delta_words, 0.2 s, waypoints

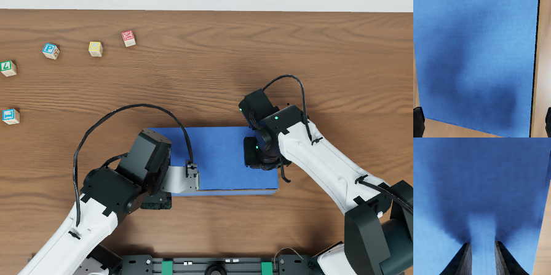R 154 817 216, 1 100 1, 100 -1 2, 20. L -74 765 174, 25 91 34, 2 34 -94, 94. Camera 903, 2 95 32, 100 -2 0

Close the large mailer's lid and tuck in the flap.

R left 2 down 6 near 6 tipleft 1 close 1 L right 6 up 22 away 6 tipaway 3 cw 1 tipright 2 open 1
